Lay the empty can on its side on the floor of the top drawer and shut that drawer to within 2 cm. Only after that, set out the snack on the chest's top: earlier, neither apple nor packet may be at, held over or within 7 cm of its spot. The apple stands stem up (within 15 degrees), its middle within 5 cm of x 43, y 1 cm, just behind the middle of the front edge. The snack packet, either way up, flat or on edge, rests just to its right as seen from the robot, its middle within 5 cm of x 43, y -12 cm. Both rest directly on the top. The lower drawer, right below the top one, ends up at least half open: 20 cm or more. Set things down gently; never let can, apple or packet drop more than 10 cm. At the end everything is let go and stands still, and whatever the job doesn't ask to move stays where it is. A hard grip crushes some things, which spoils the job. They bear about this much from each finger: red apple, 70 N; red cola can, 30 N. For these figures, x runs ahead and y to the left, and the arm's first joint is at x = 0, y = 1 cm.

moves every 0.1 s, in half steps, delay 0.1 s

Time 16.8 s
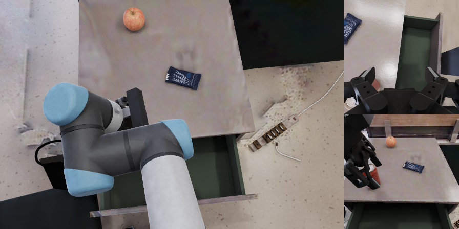C572 R483682297539592506522497402085

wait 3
R498500504500500496500
R488504513498502486500
R474510527498502469500
R452518544500500452500
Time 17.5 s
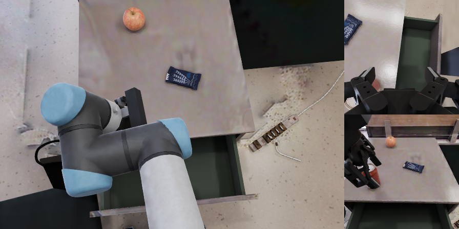C572 R483682298542591506521497402085

R424526561506494434500
R392534573514488423500
R361542579524478420500
R341546575532472423500
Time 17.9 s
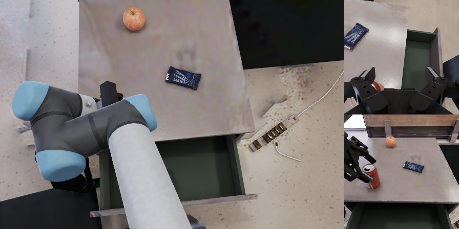C572 R474684305565575509522493403085

R341548565535468434500
R365542546528472451500
R404532528520478468500
R442524515512486481500
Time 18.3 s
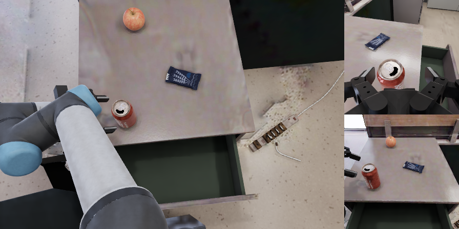C572 R456689312580554527532499405085

R469516506505492491500
R486510502503496494500
R494508501
R498506502
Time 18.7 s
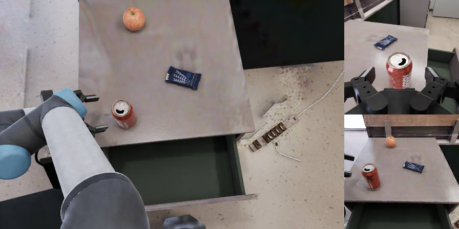C572 R452690313581550531536500407085

R500506500
R500504500
hold
hold
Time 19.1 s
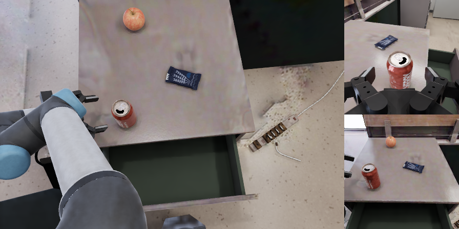C572 R452691313581549531536500407085

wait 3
R511512505
R538542519
R565568528
R573574529
R562560524
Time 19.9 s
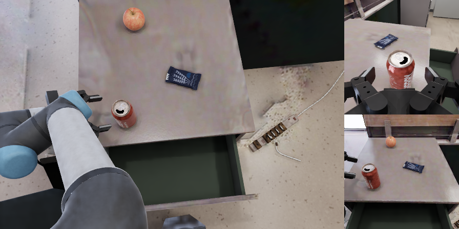C572 R456696316581550531536500407085

R543540513
R525522507
R516512502
R510508499
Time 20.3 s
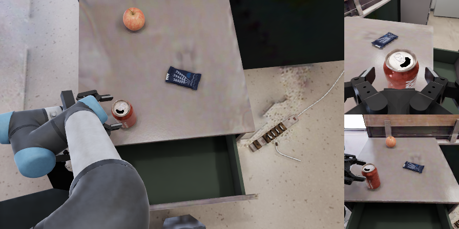C572 R461700317581550531536500407085

R506504499
R504504499
hold
hold
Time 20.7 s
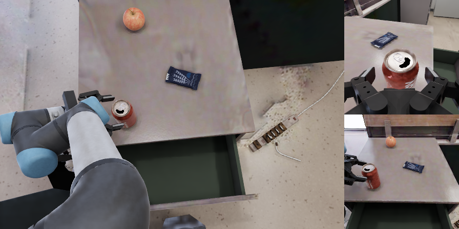C572 R461701317581550531536500407085

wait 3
R508506503
R515514506
R521520509
R521520509
R521520509
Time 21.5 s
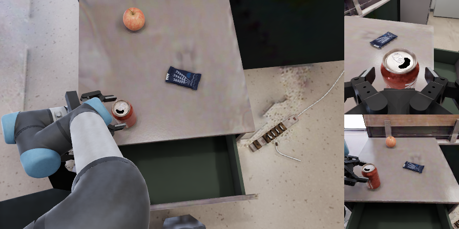C572 R463703318581550531536500407085

R519518508
R515512506500500500478
R509508505500500500478
R506504503500500500478
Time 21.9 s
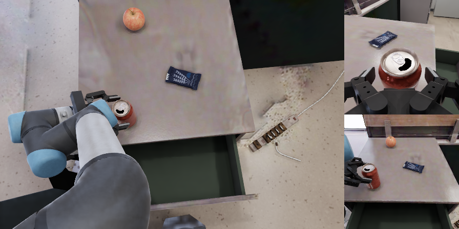C572 R465704319581550531536500407084

hold
R502502500500500500494
hold
hold
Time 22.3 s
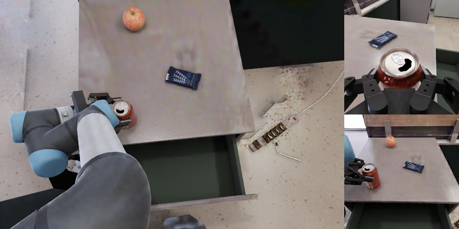C572 R466705319581550531536500407063

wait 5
R500490500
R500476500
R500466500
R498454500
R498448502
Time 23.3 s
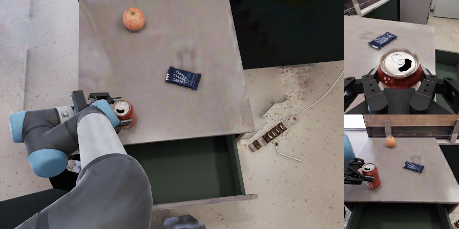C572 R466703319581549531536499407063

R498446502
R498458502
R498468502
R496478503
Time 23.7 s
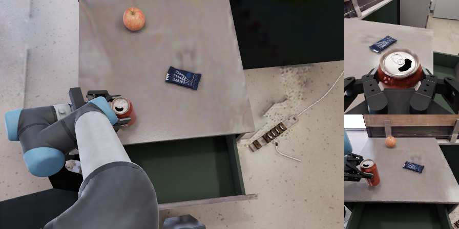C572 R466698319581549531536499407063

R496486503
R496488503
R496490503
R496492503
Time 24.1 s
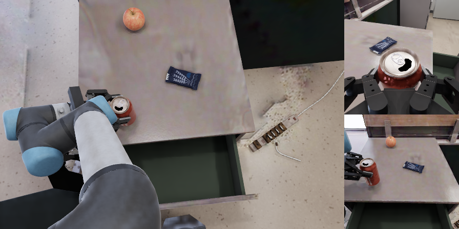C572 R466697319581549531536499407063

R498494502
R498496502
hold
hold
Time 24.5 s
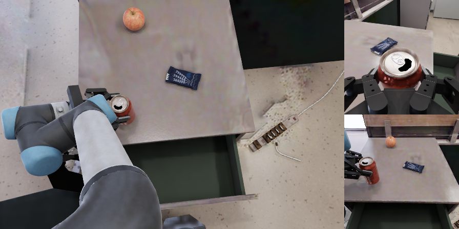C572 R466696319581550531536500407063

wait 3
R508502497498502502500
R527504495492506503500
R558508489481512504500
R597512480469518508500
R633516466458526513500
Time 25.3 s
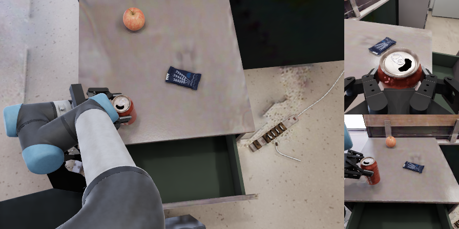C572 R470696319581552526533497406063

R666520448447532520500
R687522425438538528500
R696526402433540540500
R695528377429542552500
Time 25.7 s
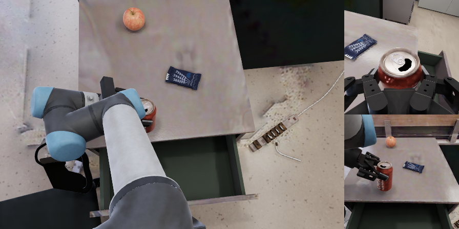C572 R490698313578562502521478405063

R683532356431544564500
R661534339438544575500
R632534329447544586500
R600534327458542593500
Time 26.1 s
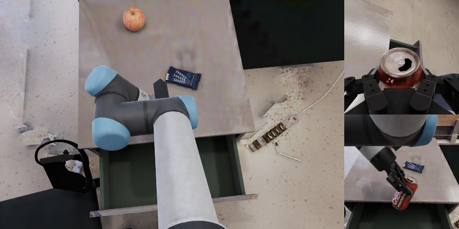C572 R512702296556577469513455411063

R567534335473540599500
R537532349489538601500
R512530371504536599500
R491528396518534595500
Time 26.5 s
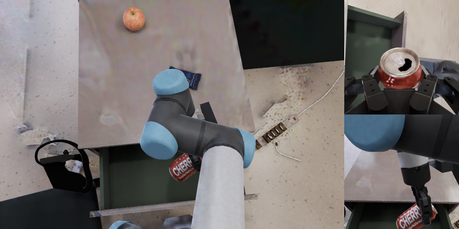C572 R520705276515587454517452414063

R479526423531532587500
R472524448541530578500
R471520470548528567500
R473518489550526555500
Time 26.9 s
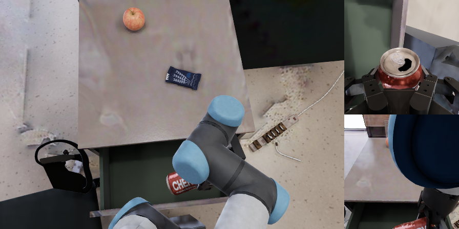C572 R518708267477591466519470407063

R478514501549522544500
R483512508544520534500
R488510513537516525500
R493508511528512516500
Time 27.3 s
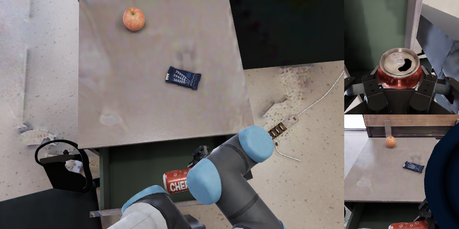C572 R516710268459590487514492401063

R495506507519508510500
R496504503509504505500
R496504500506502503500
R496504498
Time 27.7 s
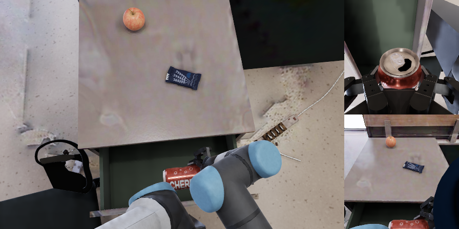C572 R516710269455589495511500401063

R496504498
R496502498
hold
hold
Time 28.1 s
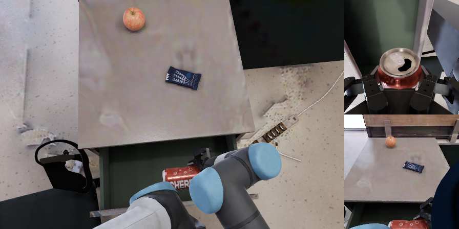C572 R515710269455589496511501401063

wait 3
R504502502
R509510507
R519522512
R530536522
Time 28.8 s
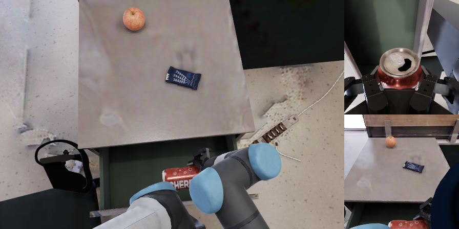C572 R516711269455589496511501401063

R539554529500500502500
R544572536
R548592538
R545610542500500504500
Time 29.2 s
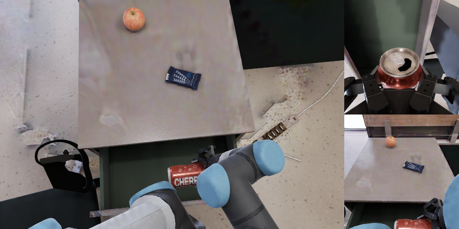C572 R520718272454589496511501401063

R541626541
R533640538
R524652533498500504500
R513658526
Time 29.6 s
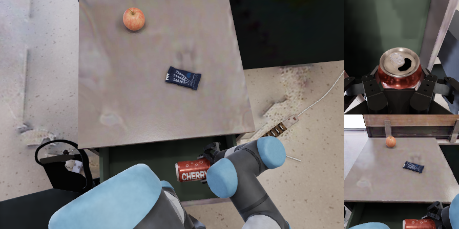C572 R526733277453588496511501401063

R500662518
R487662510500500504500
R475656503
R466646496
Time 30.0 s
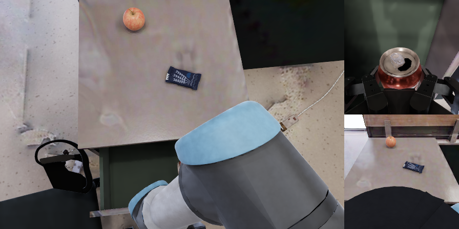C572 R526752280452588495510500401063

R459634491500500504500
R455618486
R456600484
R462578485
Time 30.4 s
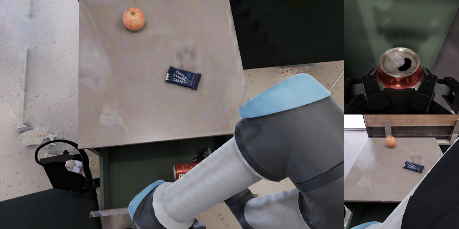C572 R521768278451587495510500401063

R469556488
R479536493
R486520496
R492512497
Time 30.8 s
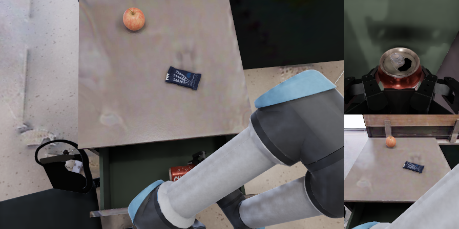C572 R518774277451587495510500401063

R494506499
R496504500
hold
hold
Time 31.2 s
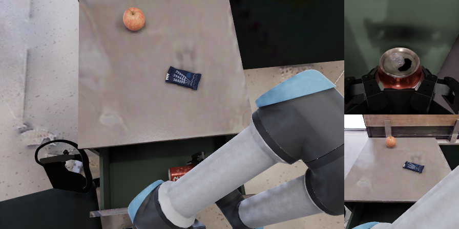C572 R518774277451587495510500401063

hold
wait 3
R502508500
R502516500
R502520500
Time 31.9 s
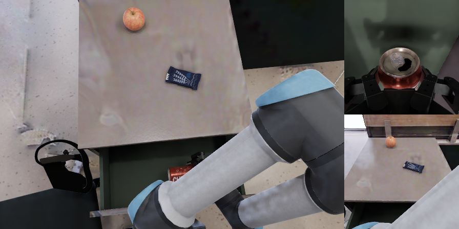C572 R517775277450587495510500401063

R502520500
R504516500
R504512502
R504508502500502500522
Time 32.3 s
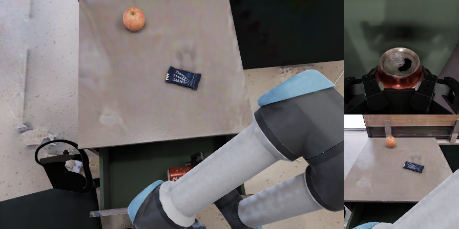C572 R517777277450587495510500401063

R506506503500502500522
R506504503500502500522
R506502503500500500521
R506502503500500500507
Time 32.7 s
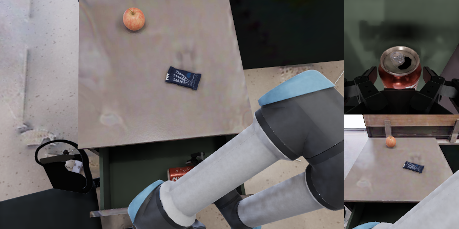C572 R517778277450586495510500401085

R504502502
hold
hold
hold
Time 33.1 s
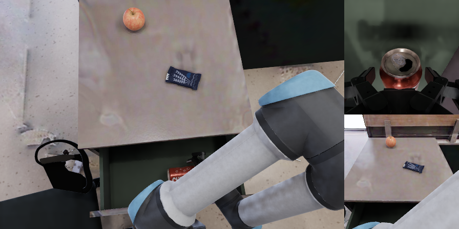C572 R518778277450587495510500401085

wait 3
R500486498
R500474498
R500462498
R498456498
R498452500
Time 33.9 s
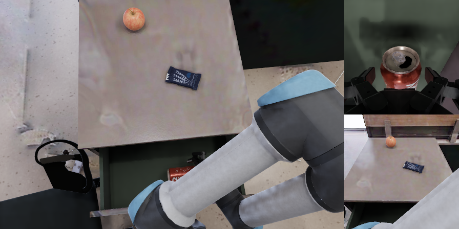C572 R518775277450586495510500401085

R498450500
R498448500
R498448498
R498454498
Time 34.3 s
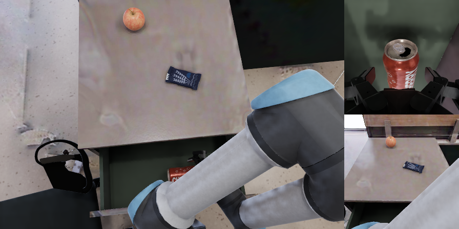C572 R518769277450586495510500401085

R498458498
R500460496500500498460
R505458495502500498460
R509456491502500498460
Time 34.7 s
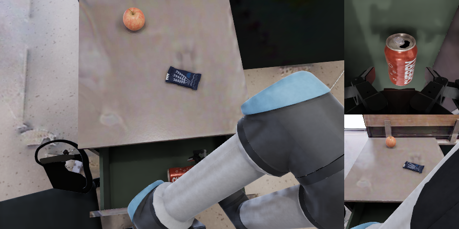C572 R518764277450587495510500401084

R511454489504500499460
R514454488504500499460
R514452488504500499460
R516452488504500499460
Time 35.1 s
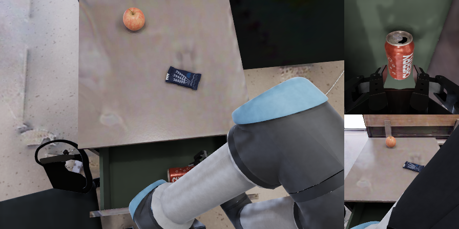C572 R520759276451587496510501401043

R516454488504500499460
R516454488504500497471
R514454488504500497486
R514454488502500496495
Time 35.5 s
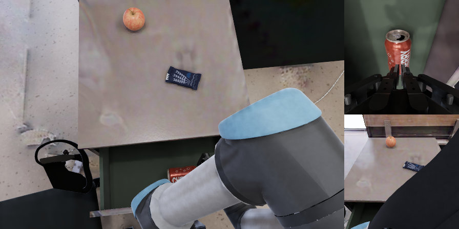C572 R522754275452587498510503401003

R514454488
R514454488502500498500
R513456490
R509468491
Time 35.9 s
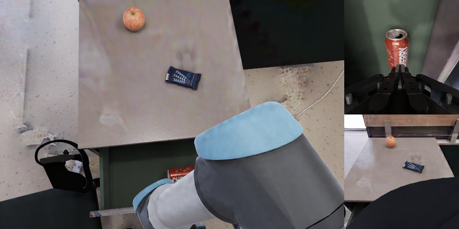C572 R524748274452588499510504401001

R505478495
R502488496
R500494498
hold
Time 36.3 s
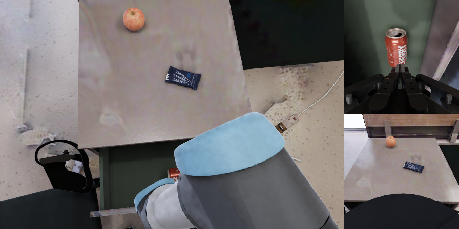C572 R524746273452588499510504401001

hold
hold
hold
hold
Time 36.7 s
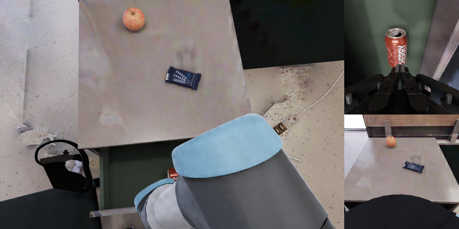C572 R524745273452588499510504401001

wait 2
R509500495502500498499
R532502484504500499499
R567506464508500497499
R601508438511500495499
R626510411515502496499
R635512386515502494499
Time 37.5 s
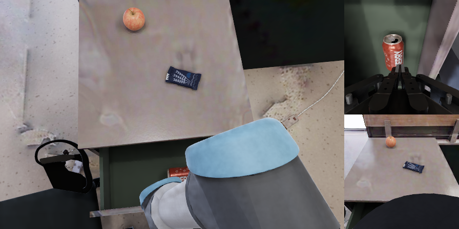C572 R533746268454589502510508401001

R632512367517502496499
R618512362515500496499
R595510369515500496499
R568508396510500497499
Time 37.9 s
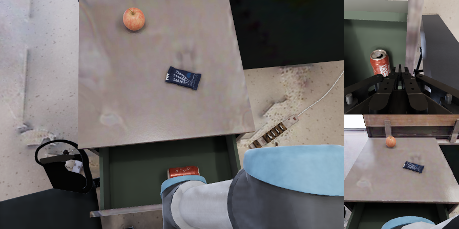C572 R548747253455589509510514401001

R543504429506500497499
R526504457
R515502478
R509502489
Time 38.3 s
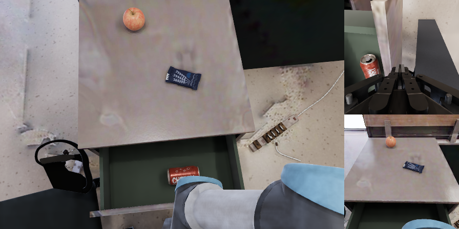C572 R553748244456589511510517402001

R505502495
R504502497
hold
hold
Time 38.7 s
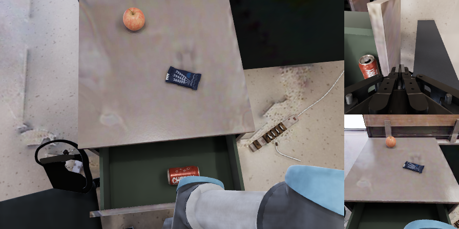C572 R553748244457589511510517402001

R502512502
R501524504502500500499
R501534506
R499542508
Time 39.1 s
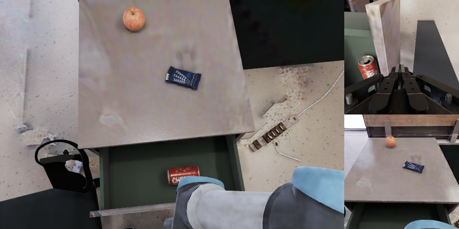C572 R554750244457589511510517402001

R499546510
R499546510502500500499
R499548510
R499542510
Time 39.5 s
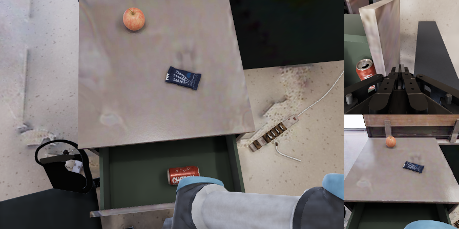C572 R554755244456589512510518402001

R499530512504500500499
R498518514
R498510518
R498504518
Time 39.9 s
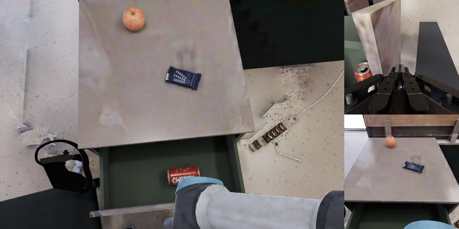C572 R554759245456589513510519402001

R496502520
R496500520
R496500520
R496500520502500500499
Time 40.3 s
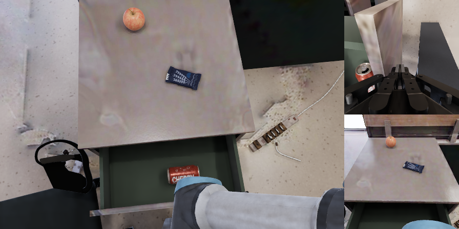C572 R554759247456589513510519402001

R495500522
R495500524504500500499
R495500526506500501499
R497500528508500501499
